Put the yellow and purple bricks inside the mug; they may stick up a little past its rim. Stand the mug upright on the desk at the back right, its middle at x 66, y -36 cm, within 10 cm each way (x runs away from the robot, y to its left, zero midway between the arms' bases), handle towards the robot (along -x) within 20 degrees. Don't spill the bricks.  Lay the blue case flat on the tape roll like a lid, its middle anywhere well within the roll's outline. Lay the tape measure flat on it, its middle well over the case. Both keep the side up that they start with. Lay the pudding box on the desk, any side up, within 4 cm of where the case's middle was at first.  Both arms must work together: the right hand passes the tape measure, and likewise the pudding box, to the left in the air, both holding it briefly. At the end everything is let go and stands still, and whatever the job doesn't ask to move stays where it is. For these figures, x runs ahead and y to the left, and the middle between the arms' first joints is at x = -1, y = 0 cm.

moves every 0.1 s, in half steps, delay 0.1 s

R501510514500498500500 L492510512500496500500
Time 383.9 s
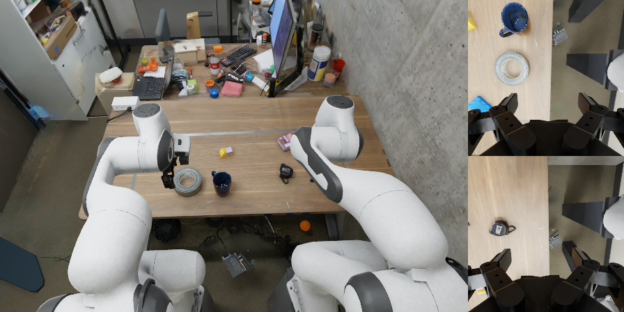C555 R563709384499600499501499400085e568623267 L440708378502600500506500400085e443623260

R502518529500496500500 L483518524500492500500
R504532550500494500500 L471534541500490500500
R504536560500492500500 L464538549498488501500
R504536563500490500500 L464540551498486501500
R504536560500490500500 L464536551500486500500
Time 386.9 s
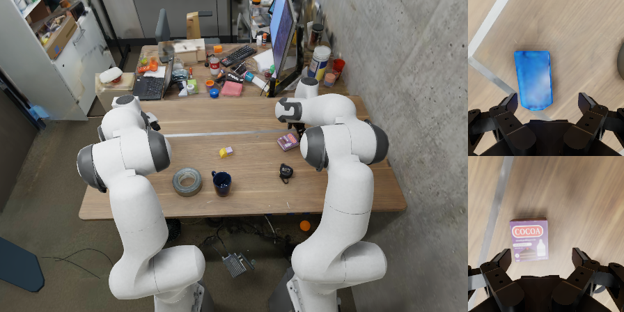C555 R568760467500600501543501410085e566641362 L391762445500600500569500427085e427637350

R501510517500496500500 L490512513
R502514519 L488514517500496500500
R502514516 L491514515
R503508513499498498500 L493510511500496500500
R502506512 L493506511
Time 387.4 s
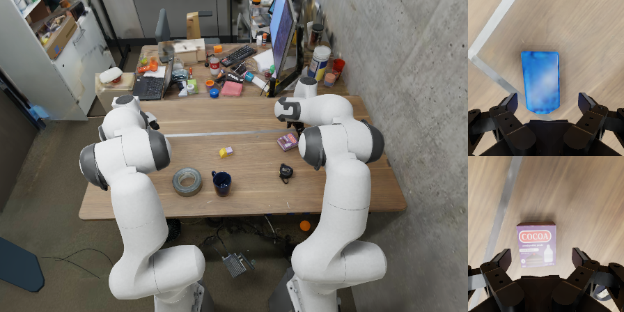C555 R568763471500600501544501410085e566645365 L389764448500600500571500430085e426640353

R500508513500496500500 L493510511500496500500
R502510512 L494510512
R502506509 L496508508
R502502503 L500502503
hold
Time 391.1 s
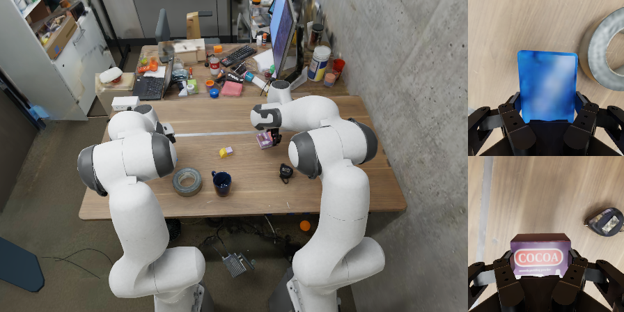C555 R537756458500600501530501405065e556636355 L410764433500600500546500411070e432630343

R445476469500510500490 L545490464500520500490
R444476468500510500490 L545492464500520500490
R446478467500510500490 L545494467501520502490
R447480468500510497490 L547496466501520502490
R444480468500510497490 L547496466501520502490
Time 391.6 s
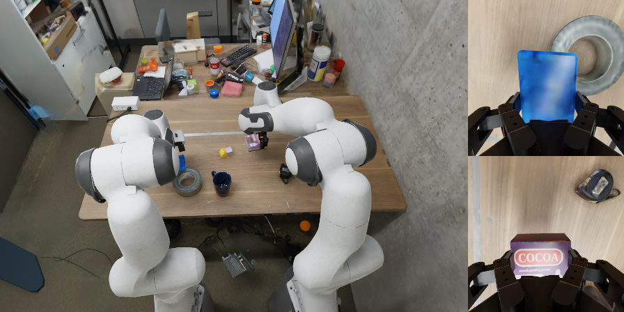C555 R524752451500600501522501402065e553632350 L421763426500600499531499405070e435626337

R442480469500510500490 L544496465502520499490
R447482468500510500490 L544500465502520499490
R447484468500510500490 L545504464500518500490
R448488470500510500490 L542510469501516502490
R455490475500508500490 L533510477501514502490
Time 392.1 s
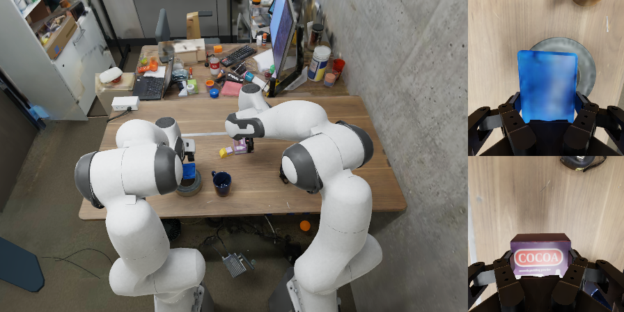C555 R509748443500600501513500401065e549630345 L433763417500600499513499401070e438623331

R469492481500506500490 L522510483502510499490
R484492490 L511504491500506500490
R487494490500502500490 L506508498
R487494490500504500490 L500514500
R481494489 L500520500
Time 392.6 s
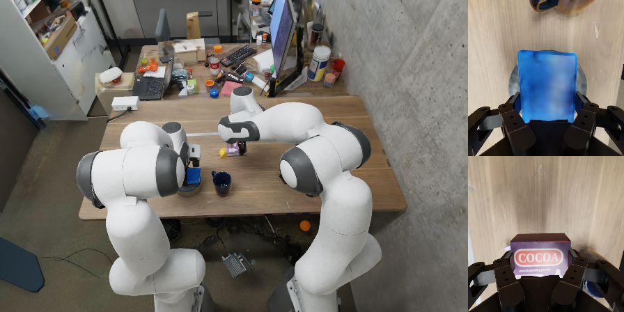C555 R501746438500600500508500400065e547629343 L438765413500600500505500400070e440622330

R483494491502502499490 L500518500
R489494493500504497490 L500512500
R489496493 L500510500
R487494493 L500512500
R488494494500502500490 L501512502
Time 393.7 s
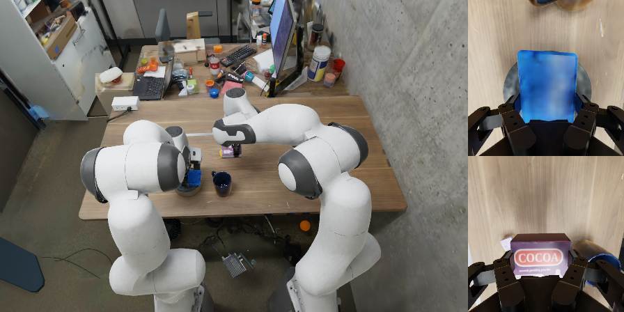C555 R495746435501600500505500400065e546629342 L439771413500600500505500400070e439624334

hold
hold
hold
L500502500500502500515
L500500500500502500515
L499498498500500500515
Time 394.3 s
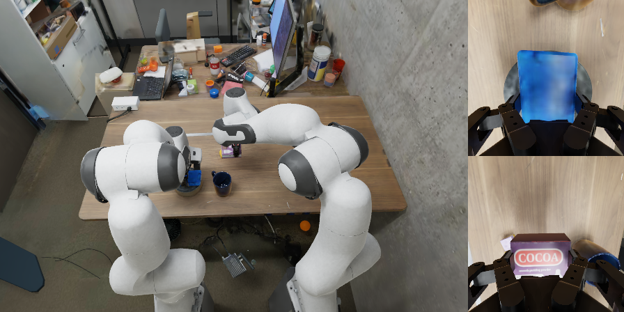C555 R495745435501600500505500400065e546628342 L439771413500600500505500400073e440624334

L500496500502500499509
L502476499
L502460499
L509438498499500496500
L514432502498500491500
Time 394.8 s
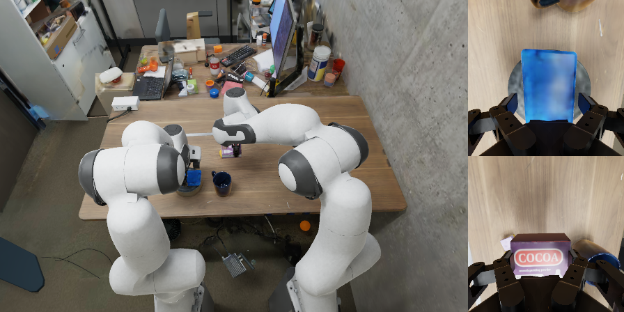C555 R495745435501600500505500400065e546628342 L438766413500600501505501400085e440623331

L531440514499502480500
L544450524500502472500
L554460529501500466500
L555460531500500464500
L555460531501502463500
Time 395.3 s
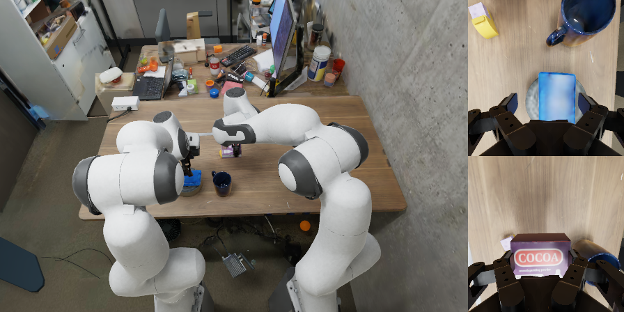C555 R495745435501600500505500400065e546628342 L447754418520598501506500400085e440620325

L556462532501502463500
L556464532503502465500
L559466532501502463500
L554468533503502465500
L547474527502502470500
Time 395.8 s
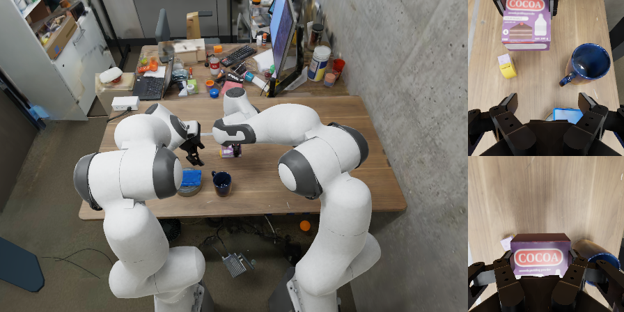C555 R495745435501600500505500400065e546628342 L461745427549587502505500400085e439622329

L537478521501500476500
L524484511502500486500
L519488511503502488500
L522488508503502488500
L524486511502502486500
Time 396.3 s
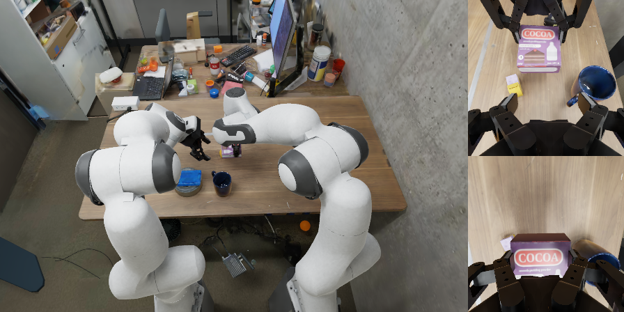C555 R495745435501600500505500400065e546628342 L467742431562579503505500400085e437624333

L519488511501502489500
L519486508501502489500
L518488506501500489500
L518488506503500490500
L516488508503502490500
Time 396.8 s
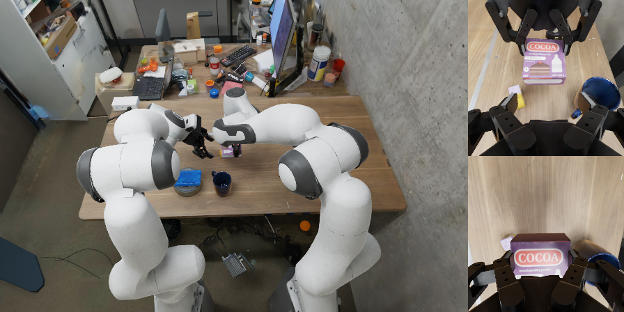C555 R495745435501600500505500400065e546628342 L471741433568573503505499400085e436625335

L511490504502502493500
L507492502
L504492499
L507490499
L504490499
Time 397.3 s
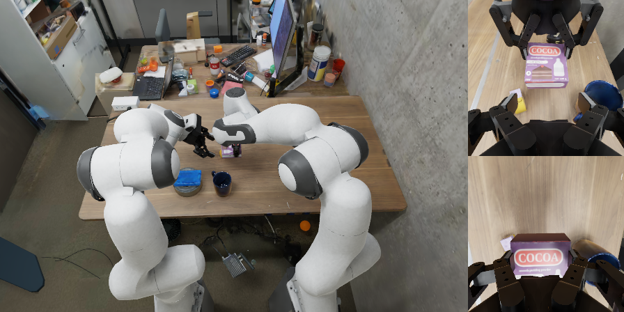C555 R495745435501600500505500400065e546628342 L472740434570571503505500400085e436626336

L504492499
L503494498
hold
hold
hold
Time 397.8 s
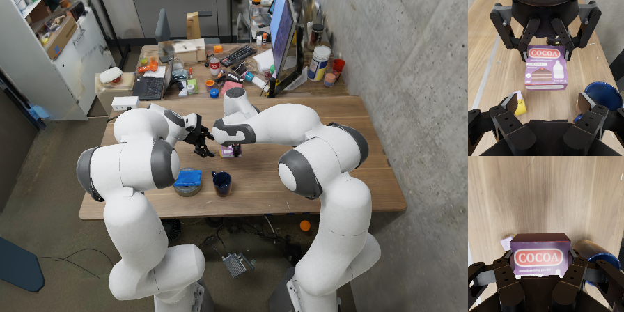C555 R495745435501600500505500400065e546628342 L473740434571571503504500400085e436625336

hold
hold
L515506503
L527512505
L541520506
L541522506
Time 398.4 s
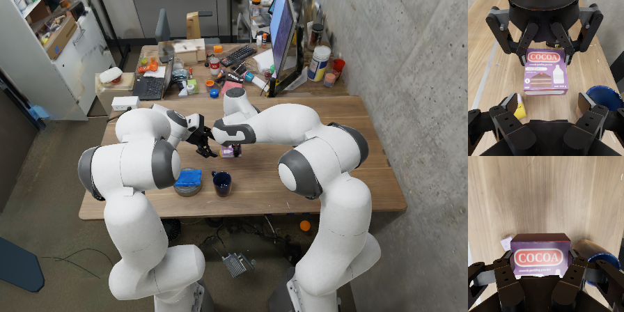C555 R495745435501600500505500400065e546628342 L476741434571570503504500400085e437626336

L535516505
L518508506
L512508506
L514508504
L518510504
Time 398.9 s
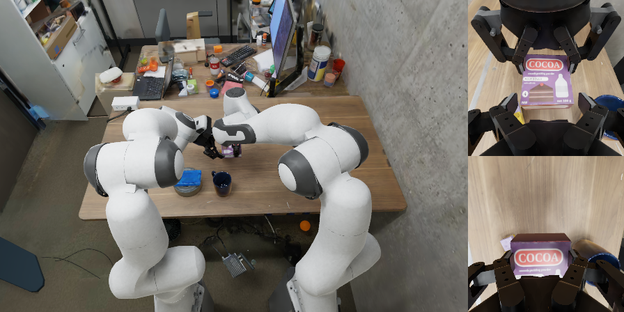C555 R495745435501600500505500400065e546628342 L483743435571570503504500400085e438627339

L517508505
L514508504
L514508504
L515508503
L511506504
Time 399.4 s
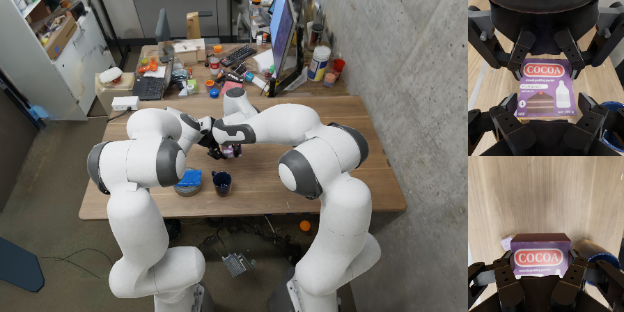C555 R495745435501600500505500400065e546628342 L486745435571570503504500400085e439628340

L504504505498498501460
L500504503498498501460
L500502503500500500460
L500502503500500500460
L501504502500500500460
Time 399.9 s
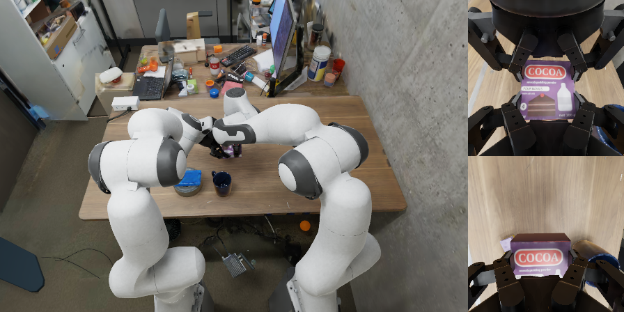C555 R496746435501600500504500400065e546628342 L488745435571570503505500400064e439628340

L500504500500500500460
L500504500500500500460
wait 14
L503504500
L503504500
L503504500
R500500500500500500520 L503504500
R500498500500500500520 L503504500
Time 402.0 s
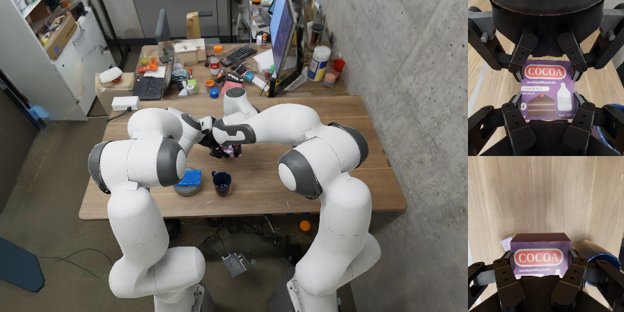C555 R496745435501600500504500400065e546628342 L487745435571570504505500400064e439628340

R500498500500500500520 L503504500
R504500499500500500514
R511510501499502498505 L482494499
R508512504 L462492500
R504506505 L439496494
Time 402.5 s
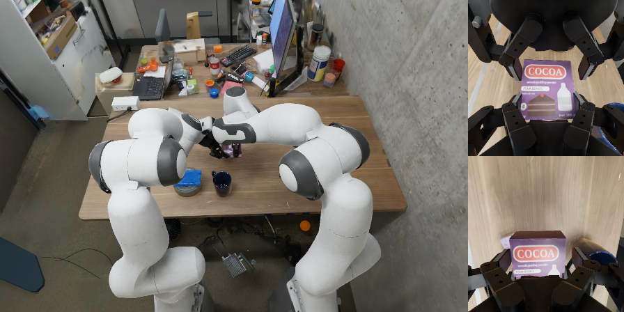C555 R495744435500600500504500400085e546628341 L486746436571570504505500400064e439628341

R505508503 L431498493
R517512502500494500500 L428498496
R527512502500486500500 L430498499
R538512500502480499500 L431502506
R543512496502478499500 L432504511
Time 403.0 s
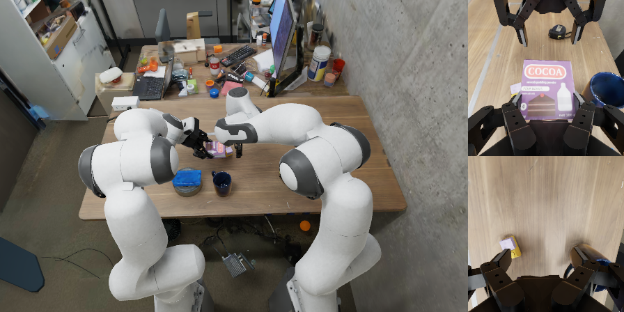C555 R499746435500600500511500401085e547628341 L468746436571570504506500400064e434628340

R545514495501476502500 L432508511
R549516497501476502500 L432506511
R547514498500476500500 L432508511
R545512495500474500500 L433510512
R543512496500474500500 L432514511
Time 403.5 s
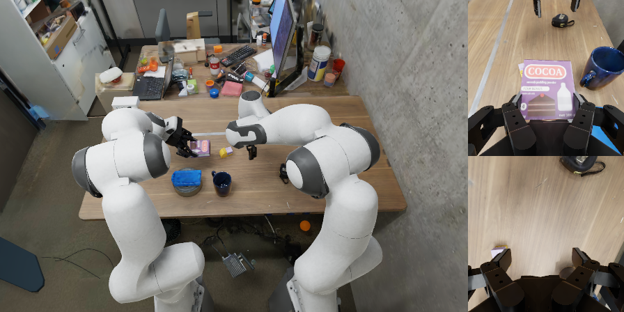C555 R509749434500600500531500405085e551627340 L452748438571571504506500400064e429631343

R549514497501476502500 L432516511
R546516497500476500500 L432516511
R543514496500476500500 L435516511
R543512496500476500500 L435516511
R546512497501476502500 L435518511
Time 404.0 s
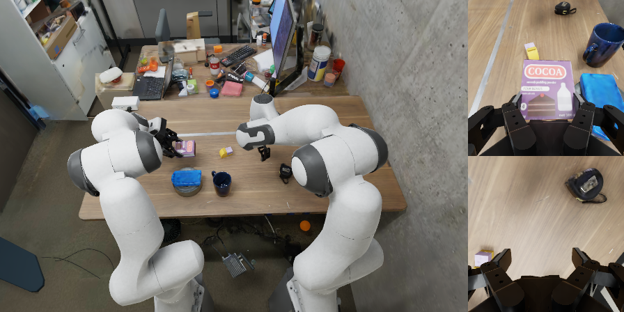C555 R521752434500600500554500416085e554626340 L432753442571571504505500400064e421638349

R547514496501476502500 L433518509
R545514495500476500500 L435520511
R545514495500476500500 L435520511
R546514497500474500500 L435522511
R546514497503474500500 L435522511
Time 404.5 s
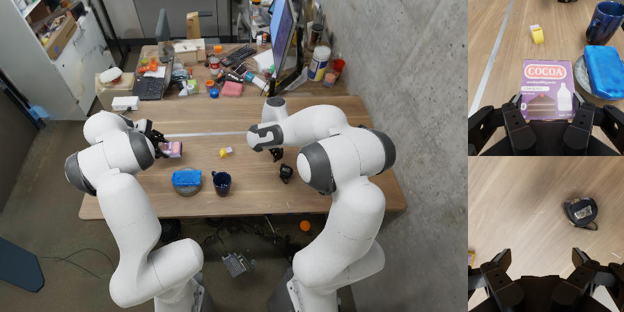C555 R533756433500600500571500430085e558625340 L415759444571571504505500400064e414646353

R545514495502476499500 L435522511
R545512495500476500500 L435524511
R546514497500476500500 L436526510
R547514498501476502500 L437528511
R543516496500476500500 L437530511
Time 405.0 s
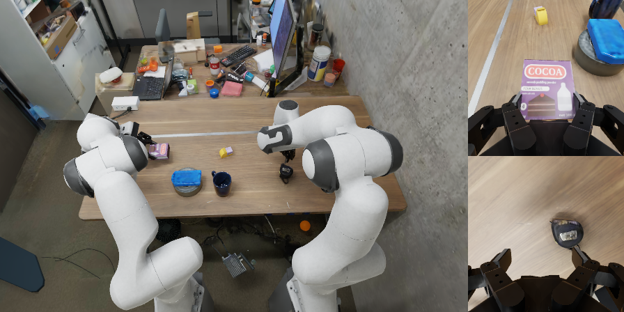C555 R545759432500600501585500448085e561625340 L398766447571571504505500400064e406657358

R523510497500486500500 L462516507
R521508501500488500500 L469516506
R524508499500484500500 L471514505
R533512497500484500500 L464522506
R520508499500492500500 L477514500
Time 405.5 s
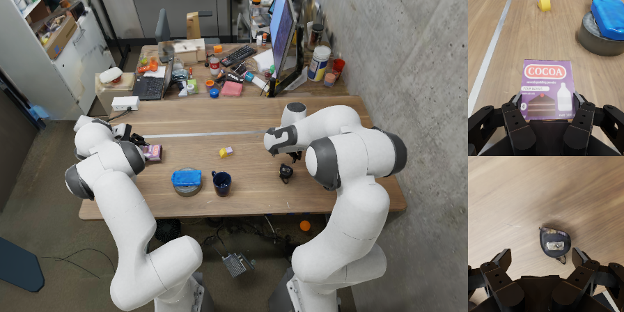C555 R552761432500600500592500462085e563625341 L388772449571571504505500400064e401667360

R509506498500494500500 L491512502
R510506500500492500500 L501514502
R517506499502492499500 L497522500
R516506500502494499500 L494518499
R510506500500494500500 L496510501
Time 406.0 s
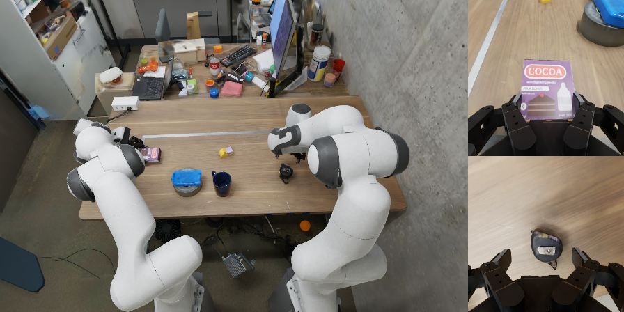C555 R556762432500600500595500468085e564625342 L386777449571570503505500400064e399672361

R512504498500494500500 L497508500
R513504500500494500500 L497514500
R510504500 L496514501
R506504498 L497506502
R504504499 L498502501
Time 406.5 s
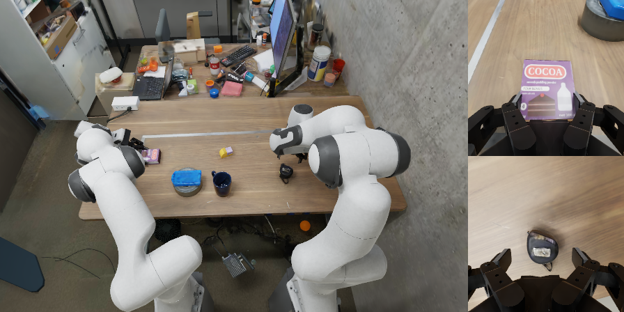C555 R558763432500600500596500472085e565625342 L385780449571570503505500400064e398675362

R502504499
hold
hold
R500516500500498500500 L499502498500500500521
R500528500 L499500498500500500521
R500544500500496500500 L499498498500500500521
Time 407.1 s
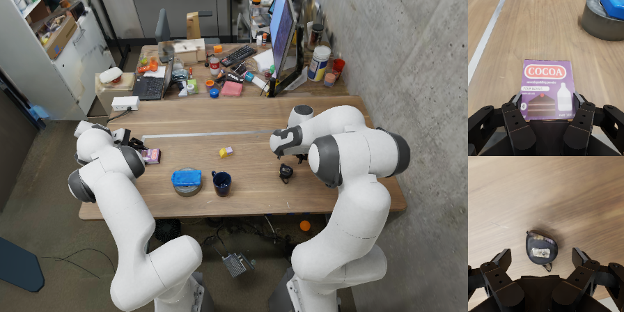C555 R558765431500600500596500473085e565626343 L385780450571570503505500400067e398675362

R500550503 L500496500500500500515
R500554503 L500478500500500500506
R502554503 L500462500
R501544502 L503440495
R502532503 L507432492
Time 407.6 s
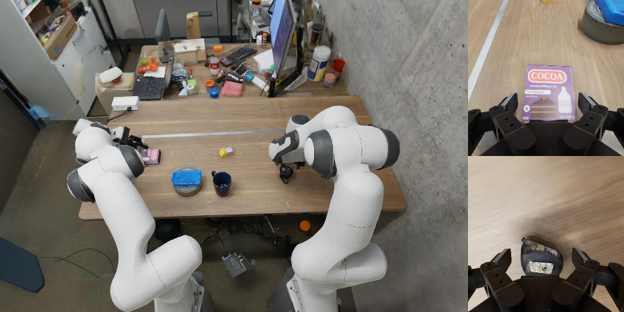C555 R557777431499600500597501474085e565631351 L385777450571570504505500400085e398673361

R501514502500500500460 L526440487
R501504502500500500460 L543450484
R501500502500500500460 L558466480
R500500500500500500460 L559468481
R502502499500500500460 L559468478
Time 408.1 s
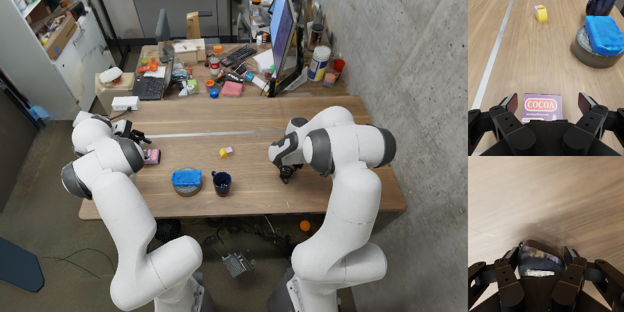C555 R558781432499600500597501474061e565634354 L394763447571570503504500400085e404658357

R502502499500500500460 L559468478
R502488499500504500460 L559470478
R502472499500508500460 L559474478
R493450498500514500490 L559474478
R483438495500518500490 L561474480
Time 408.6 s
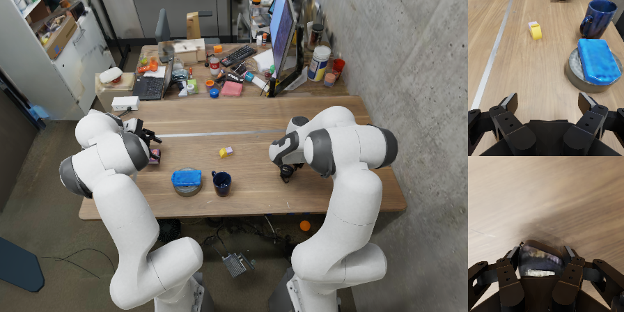C555 R558779432499600501596501472060e565633353 L408756443571570503504500400085e410646352

R465444492500520500490 L562476479
R459454489500522500490 L562478479
R453462489500526500490 L561478477
R451464490500526500490 L559476478
R450466489499528498490 L561478477
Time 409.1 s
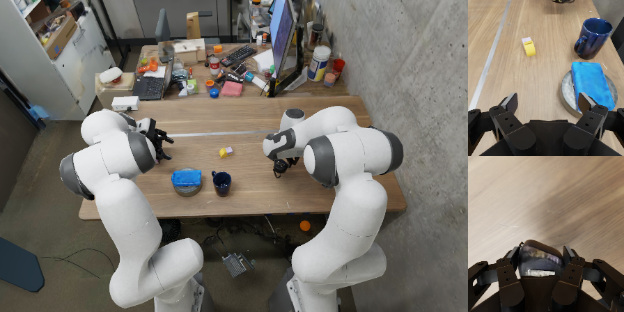C555 R549765430499600501587501451060e562626343 L425750437571570503504500400085e419636346

R447466488499530498490 L562480479
R449468490500530500490 L562482479
R450468491500532500490 L562482479
R450470489500532500490 L561482477
R447470488500532500490 L562482479
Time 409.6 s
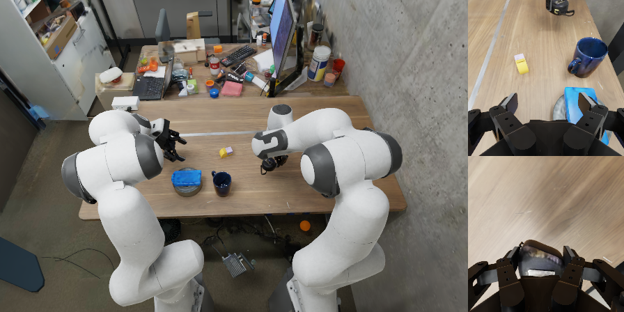C555 R537759427500600501572501431060e559624337 L440745433571570503504500400085e425629340

R446470489500534500490 L562484479
R449472490500534500490 L562486479
R448474493500532500490 L564488478
R449476490500532500490 L564486478
R447478488499534498490 L562488479
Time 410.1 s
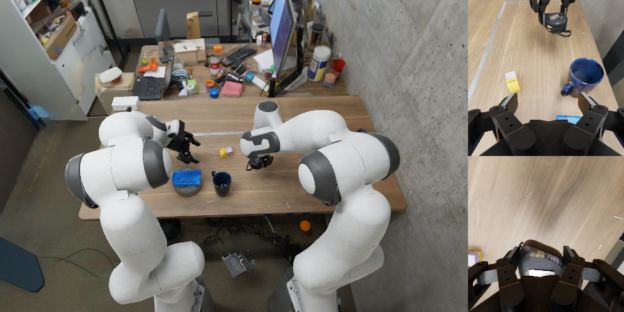C555 R523752425500600501548501412060e556622333 L456742427571570503504500400085e432625333

R449478490499534498490 L562490479
R451480490500530500490 L558494480
R461482493500524500490 L549494481
R471486492500520500490 L536494487
R483490498500512500490 L518496494
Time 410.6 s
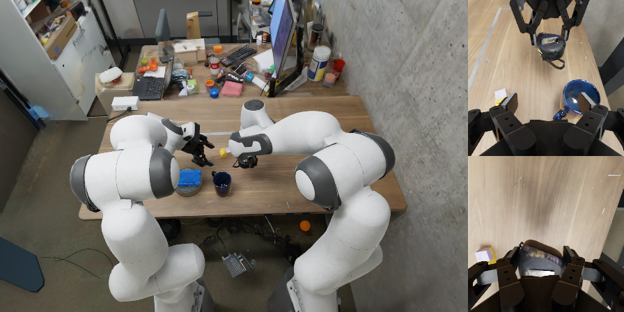C555 R510748422500600500520500402060e554622331 L473740422571571503504500400085e438621328

R484492500500508500490 L515496493
R485494497500510500490 L517498492
R481492495500510500490 L521496491
R482494496500510500490 L518496494
R489494499500508500490 L513496494
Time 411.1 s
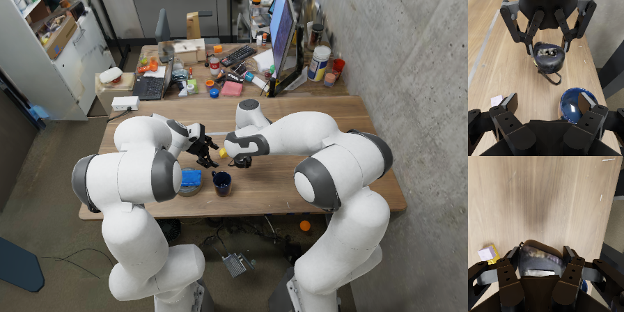C555 R506746421500600501511501401060e553622331 L477739421571571503504500400085e439621326

R490494500500506500490 L513498494
R486494498500508500490 L515498493
R486494498500508500490 L513498494
R492496499 L506496495
hold
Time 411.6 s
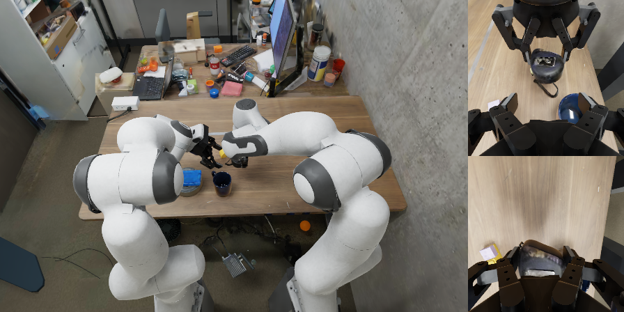C555 R503745421500600501505501400060e552622331 L481739420571570503504500400085e440620325

hold
hold
hold
hold
hold
hold
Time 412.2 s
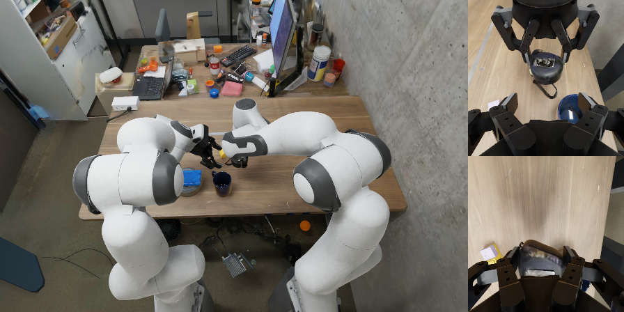C555 R503745421500600501505501400060e552622331 L481739420571570503505500400085e440620325

hold
L514506502
L528512503
L542520505
L541520506
L533514507
L518508504
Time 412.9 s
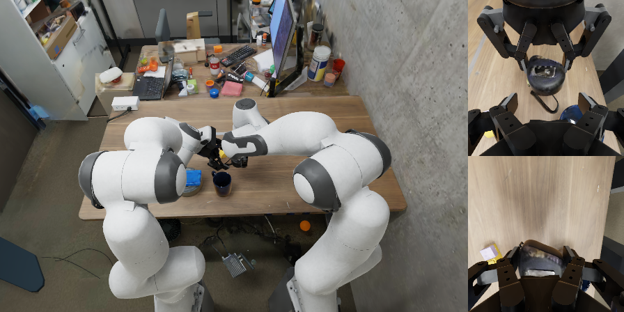C555 R503745421500600501504501400060e552622331 L488742420571570503505500400085e442621327

L515508503
L515508503
L521510504
L518508504
L514506504
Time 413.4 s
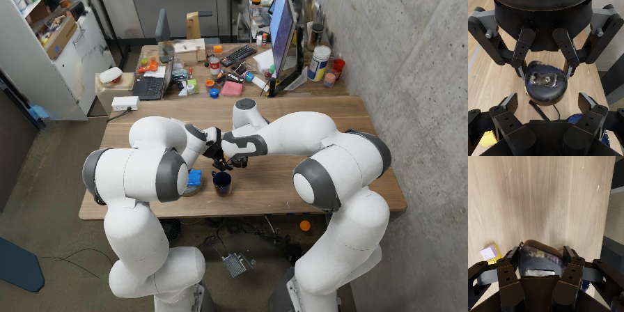C555 R503745421500600501504501400060e552622331 L493744420571570503505500400085e442622329

L514506504
L515508503
L512506503
L505502503500500500460
L501500504500500500460
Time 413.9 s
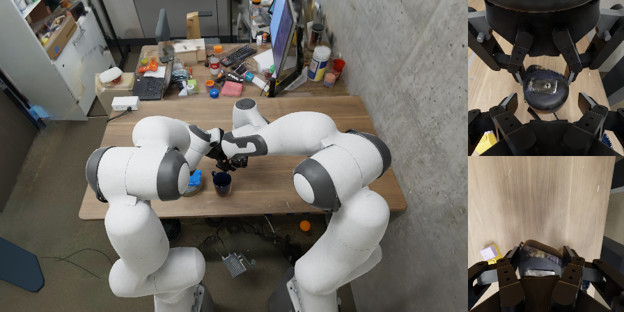C555 R503745421500600501504501400060e552622331 L496745420571570503505500400085e443623330

L500502503500500500460
L500502503500500500460
L501502502500500500460
L500502500498500501460
L500502500498500501460
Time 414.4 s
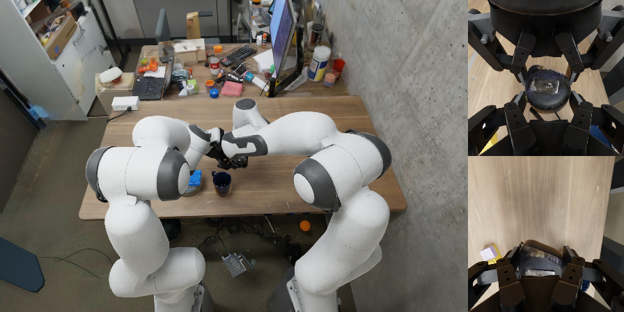C555 R504745420500600500504500400060e552622331 L496745420571570504505500400060e443623330

L500502500498500501460
hold
hold
hold
hold
